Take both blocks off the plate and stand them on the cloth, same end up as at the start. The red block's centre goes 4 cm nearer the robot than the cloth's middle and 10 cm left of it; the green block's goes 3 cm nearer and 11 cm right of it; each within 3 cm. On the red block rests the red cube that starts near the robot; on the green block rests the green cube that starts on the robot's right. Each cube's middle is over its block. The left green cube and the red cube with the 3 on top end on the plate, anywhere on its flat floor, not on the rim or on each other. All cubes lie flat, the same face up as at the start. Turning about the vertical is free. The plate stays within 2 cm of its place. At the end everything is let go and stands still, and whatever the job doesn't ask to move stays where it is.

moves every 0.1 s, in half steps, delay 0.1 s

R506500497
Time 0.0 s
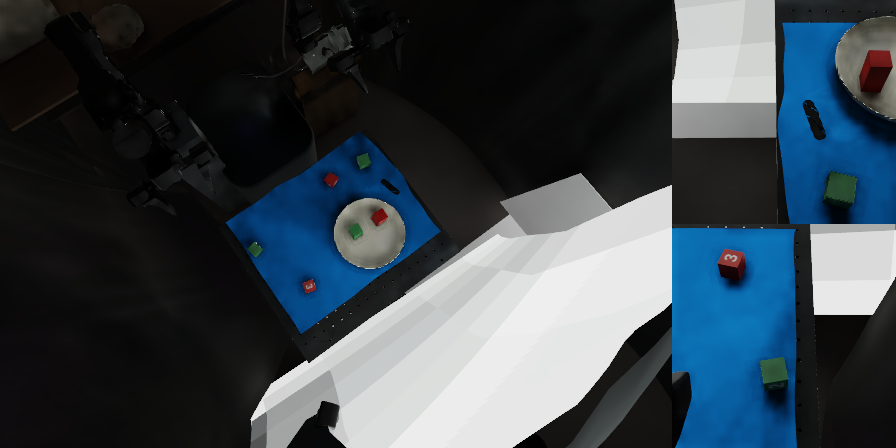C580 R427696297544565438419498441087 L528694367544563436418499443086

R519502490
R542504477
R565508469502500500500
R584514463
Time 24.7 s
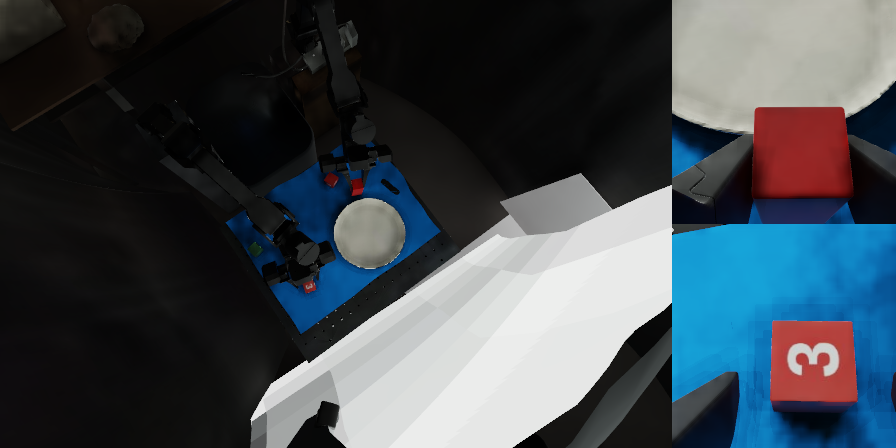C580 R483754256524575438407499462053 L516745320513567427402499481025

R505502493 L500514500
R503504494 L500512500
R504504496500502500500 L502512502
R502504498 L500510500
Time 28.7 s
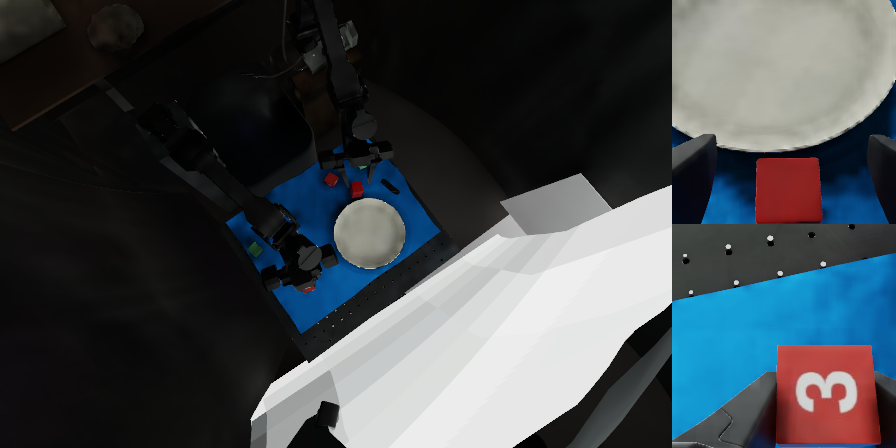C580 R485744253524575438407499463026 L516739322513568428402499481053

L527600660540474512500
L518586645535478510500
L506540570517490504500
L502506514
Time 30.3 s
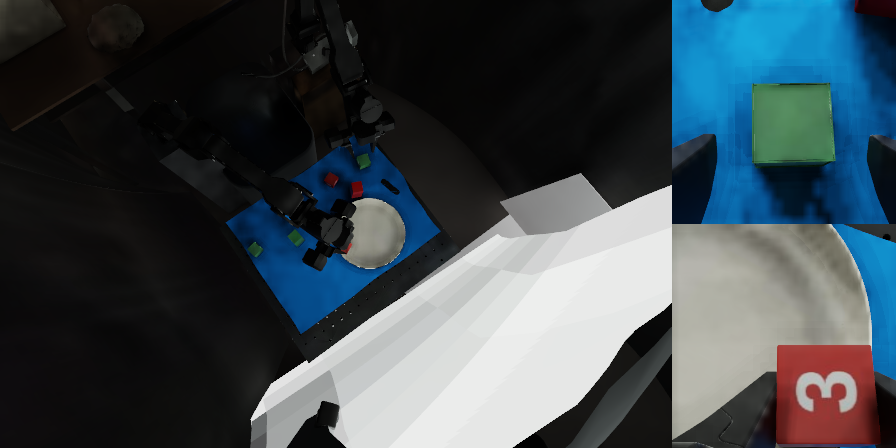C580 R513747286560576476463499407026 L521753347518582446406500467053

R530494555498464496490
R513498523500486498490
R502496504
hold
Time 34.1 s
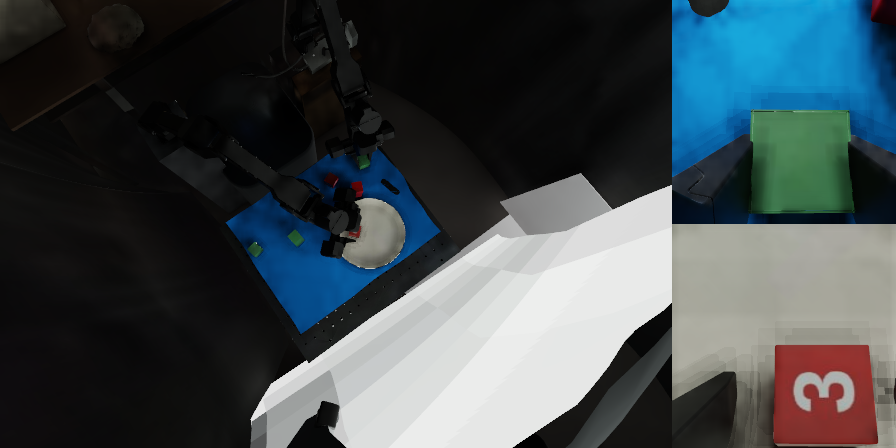C580 R517757293564575485478499402054 L522759343520582446407500465026

L500500502500500500493
R500496500 L498488500
R500490500 L500478502
R500488500 L500468500
R500484502 L500468500
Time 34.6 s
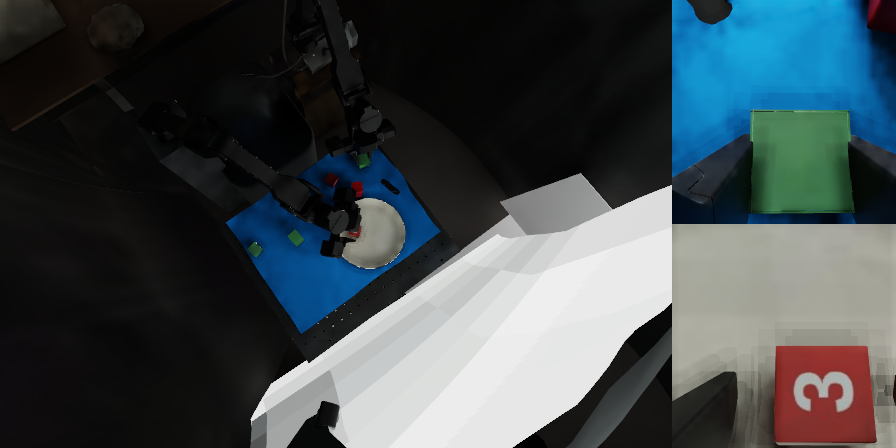C580 R517755293564575485478499402054 L522755343520582447407500464026

R500486500 L498468500
R500486500 L500470500
R500486500 L500468500
R500488500 L500470500
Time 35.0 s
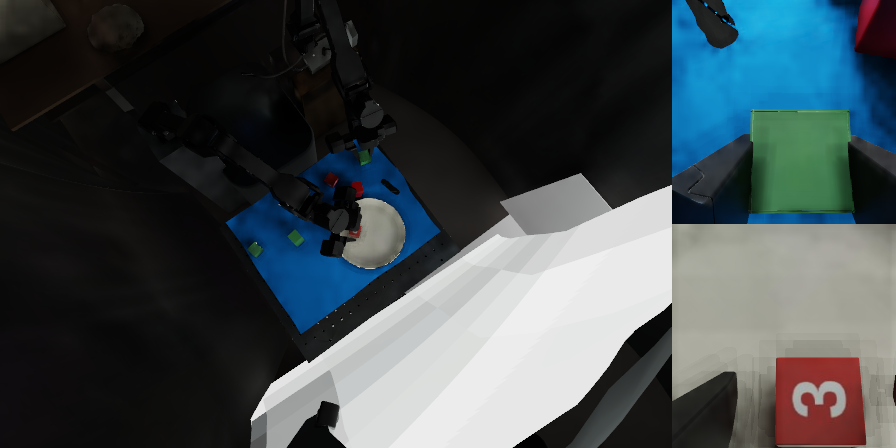C580 R517753293564575485478499402054 L522749343520582447407500464026

R500492500 L500478502
R500492500 L500480500
R500490500 L500478502
R500488500 L498478500
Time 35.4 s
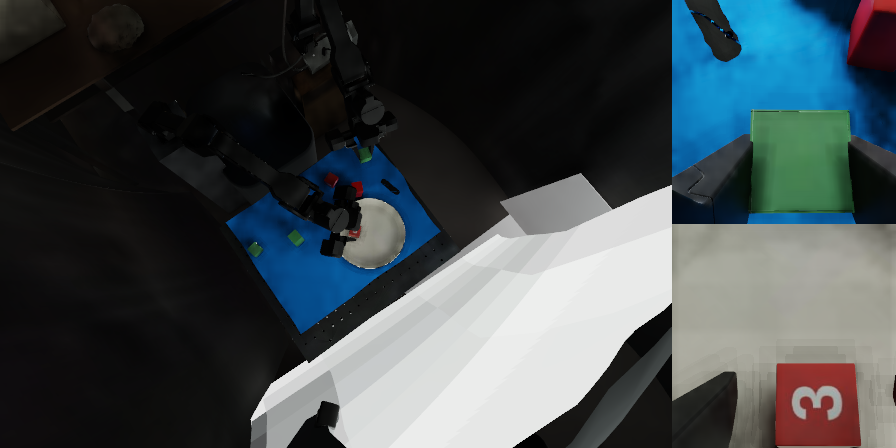C580 R517751293564575485478499402054 L522745343520582447407500464026

R498492500 L500480500
R500494500 L500482500
R500492500 L500482500
R500494500 L500484502
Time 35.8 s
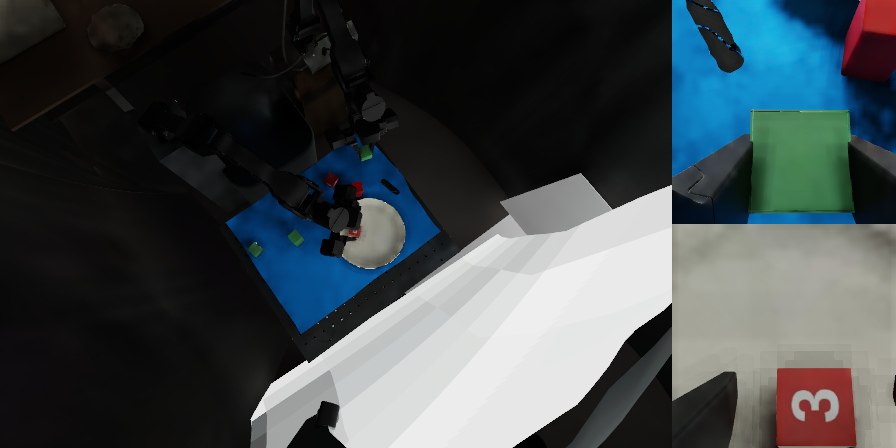C580 R517749293564575485478499402054 L522741343520582446407500464026

R498496500 L500486500
R500492500 L500488500
R500494502 L500488500
R500494502 L500488500
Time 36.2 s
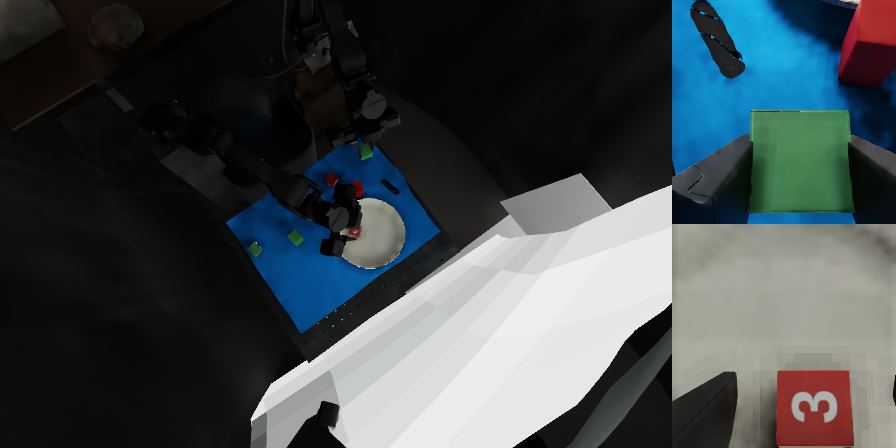C580 R517748293564575485478499402054 L522739343520582447407500464026

L498490500
R500496500 L500492500
R500496500 L500492502
R500496500 L500490500
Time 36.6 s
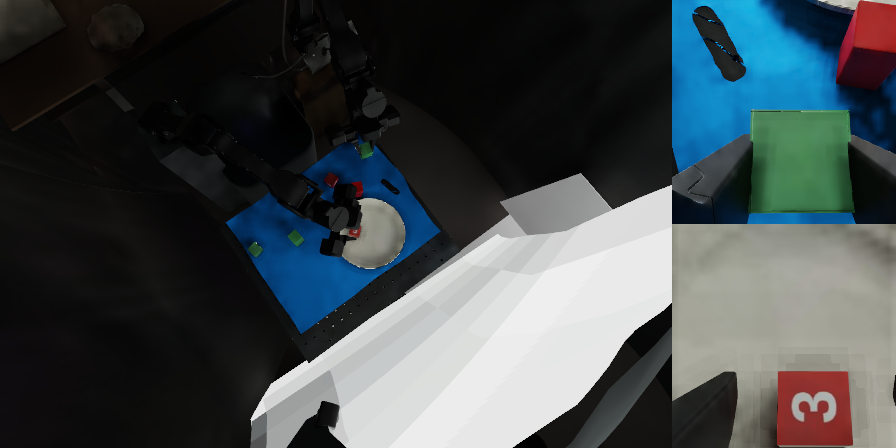C580 R517747293564575485478499402054 L522737343520582447407500464026

R500498500 L498488500
R500496502 L500490500
R502494502 L500490500
R500496502 L500490500
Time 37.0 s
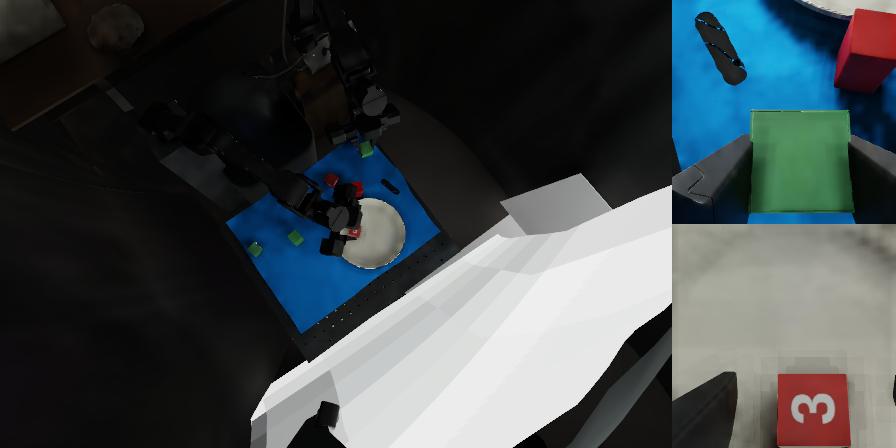C580 R517747293564575485478499402054 L522735343520582446407500464026

R500494500 L500492500
L500496500
hold
hold
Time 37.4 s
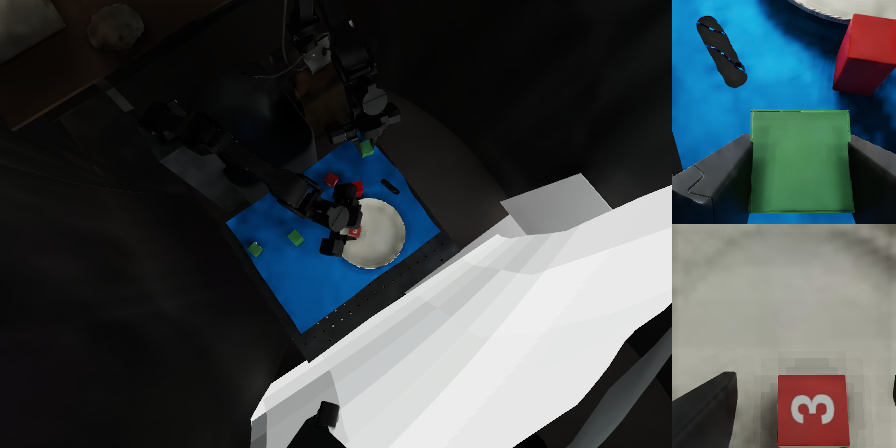C580 R517746293564575485478499402054 L522734343520582446407500464026

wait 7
R491500495500502500500
R466494482500508504500
R430492465503516510500
R394486451505522513500
R364486450508528515500
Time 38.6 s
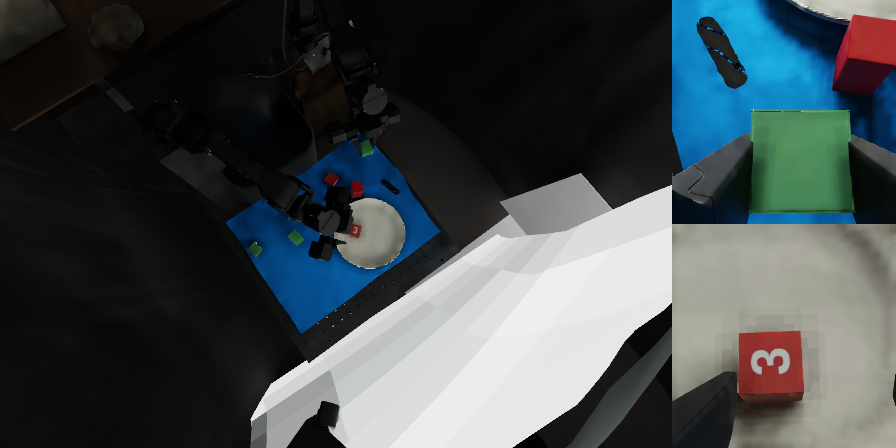C580 R505744287559579480470499405054 L522734343520582446407500464026

R343488459508532515500
R328492470510534517500
R323498485510534517500
R329502498510532517500
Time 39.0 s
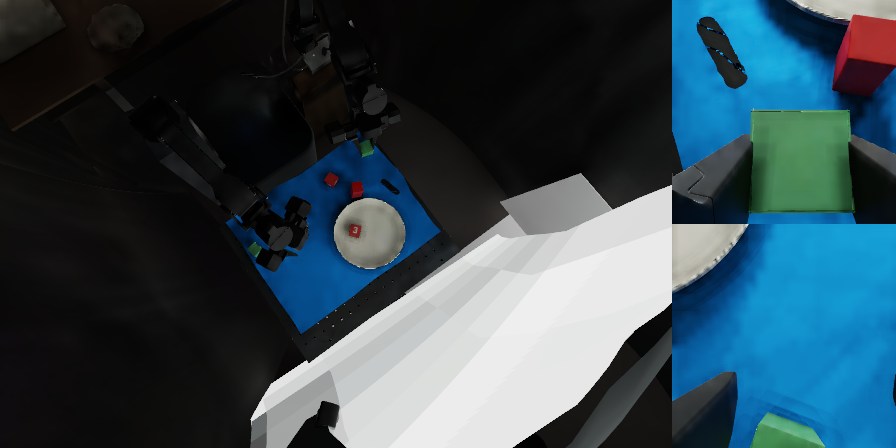C580 R471741280544586474449500414054 L522734343520582446407500464026

R344508513510528515500
R369510520509524513500
R402510523507520509500
R441508516505512506500
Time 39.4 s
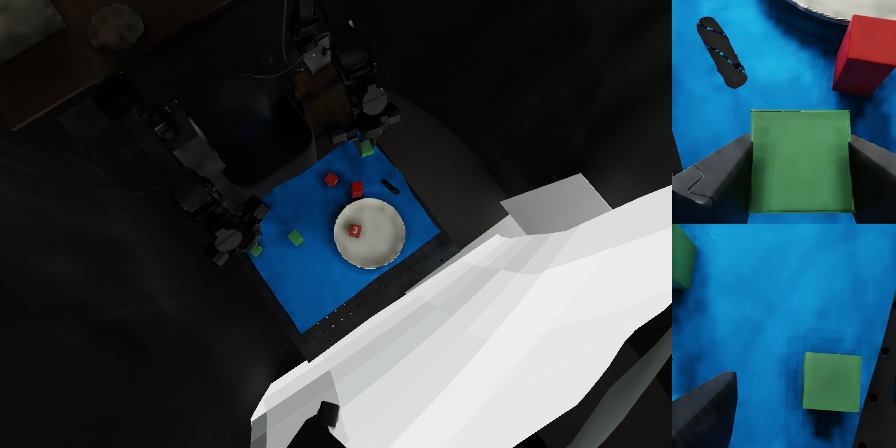C580 R444742283532591472435499424054 L522734343520582446407500464026

R477504507502504504500
R496502502
hold
hold
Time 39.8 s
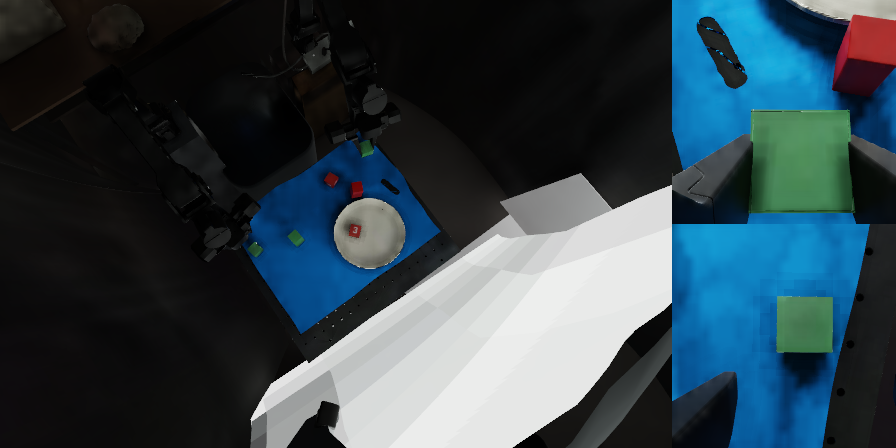C580 R441742283530591472433499426054 L522734343520582446407500464026

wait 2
L501500494
L509500475
L517502450500504500490
L522508427500506500490
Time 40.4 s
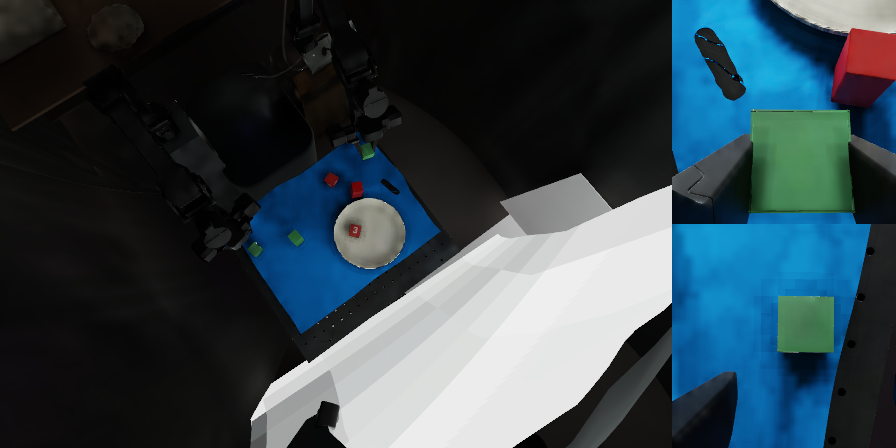C580 R441742283530591472433499426054 L523734338520582446406500465026

L527516411500506500504
L525524397500508500500
L525536393500508500500
L521546397500510500490
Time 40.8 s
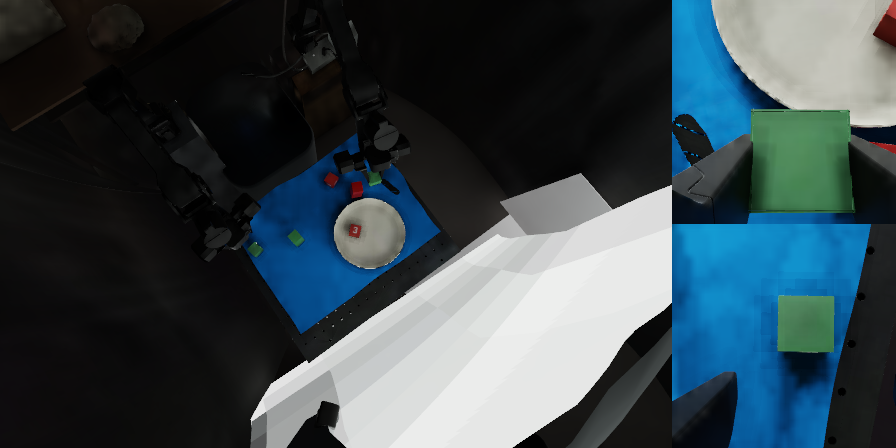C580 R441742283530591472433499426054 L528739318517582445405500470026

L518550404500508500490
L513554416500508500504
L511552432500506500500
L507544451500504500490
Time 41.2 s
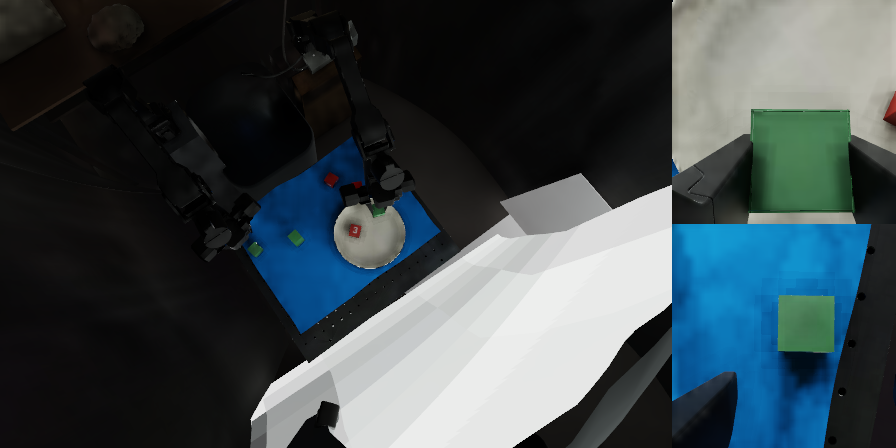C580 R441742283530591472433499426054 L531750301514582444403500475026

L503526472
L501512488500502500504
L500504498
L500502500500500500490
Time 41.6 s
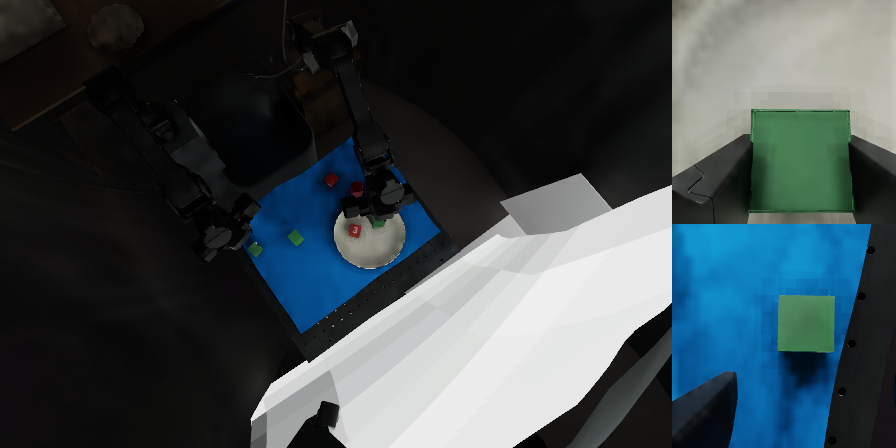C580 R441742283530591472433499426054 L531754298513582444403500477026

hold
L500500500500500500504
hold
L500502500500500500490
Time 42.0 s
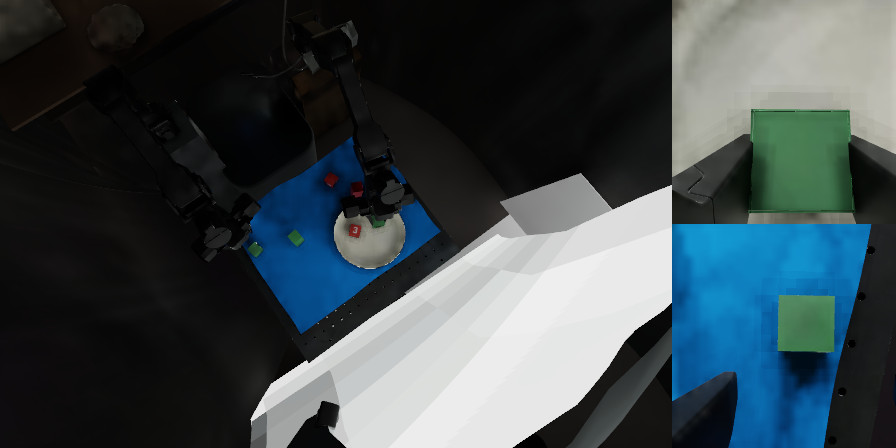C580 R441742283530591472433499426054 L531754298513582444403500477026

hold
L500502500500500500504
hold
hold
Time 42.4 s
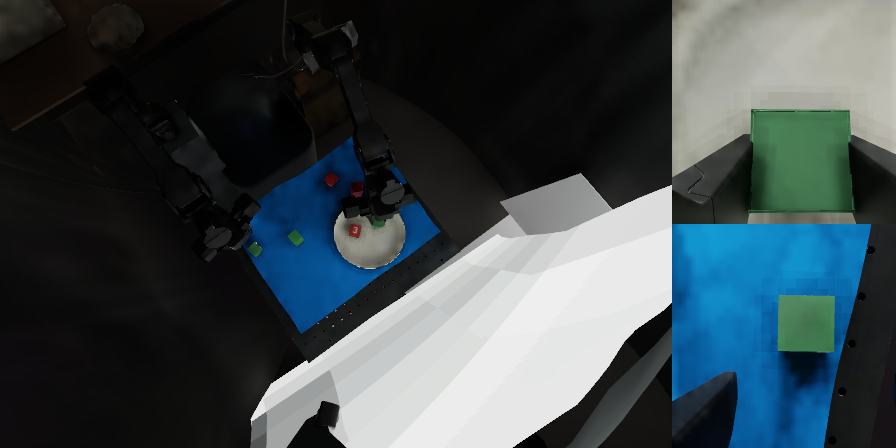C580 R441742283530591472433499426054 L531754298513582444403500477026

R504510498 L500504500500500502490
R507520493 L500506500
R509528491 L498508500500500500504
R509528491500502500500 L500506502
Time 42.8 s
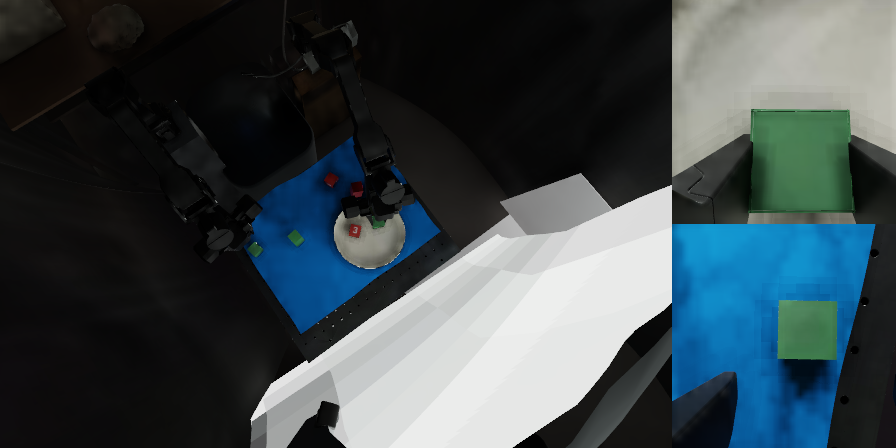C580 R443745282530591472433499426054 L531755298513582444403499477026

R509526493 L502506502500500500490
R508522495 L502504500
R508518495 L500504500500500500504
R506518495 L500506500
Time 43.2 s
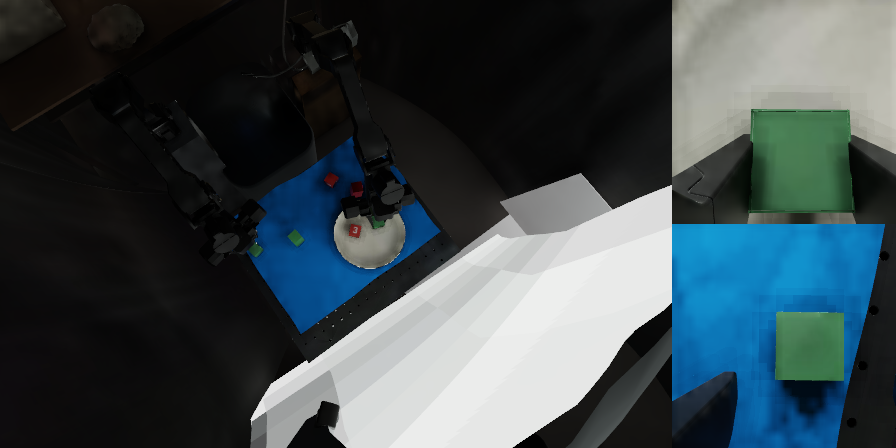C580 R444750281530591472433499426054 L531756298513582444403499477026

R506518495 L500504500
R506516495 L500506500500500500490
R506514495 L500506500
R506512497 L500504500500500500504
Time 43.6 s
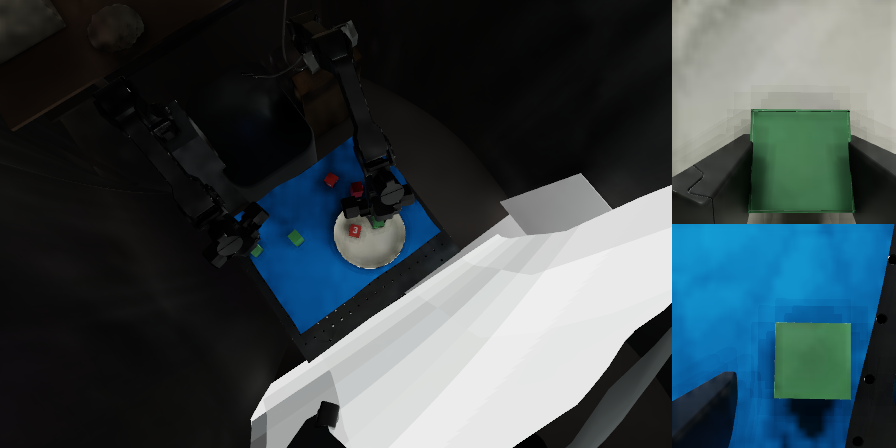C580 R445753280530591472433499426054 L531756298513582444403499477026

R504510496
R504510498 L500502500500500500490
R504512498500502500500 L500502500
R504510498 L500504500500500500504
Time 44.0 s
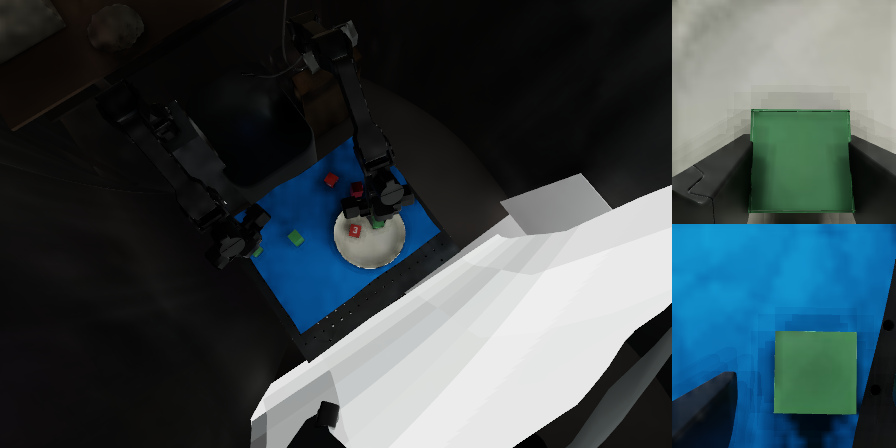C580 R446755280530591471433499426054 L531757298513582444403499477026

R504508500
R504508500 L500504500502500500490
R504508498
R502510498 L502502500500500500504
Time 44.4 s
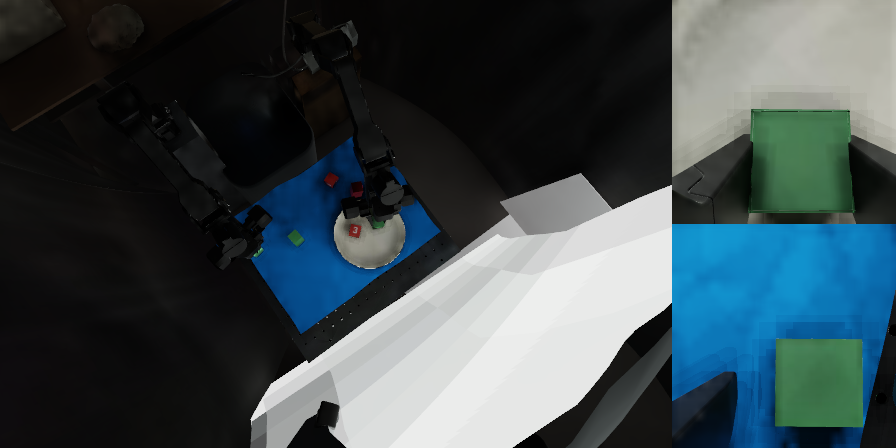C580 R446756279529591471432499426054 L531757298513582444403499477026

R504508498
R504508496 L502504500
R504510498 L500504502500500500490
R504508498 L500504502
